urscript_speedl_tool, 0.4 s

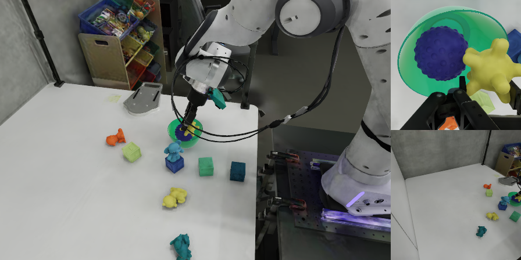R -45 688 739, -40 89 -23, 0 -26 -97, 50. Camera 813, 0 70 72, 100 0 0

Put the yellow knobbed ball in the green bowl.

speedl(in_tool([-0.002, 0.001, 0.000, 0.00, 0.00, 0.00]), a=5)
rq_move(226)
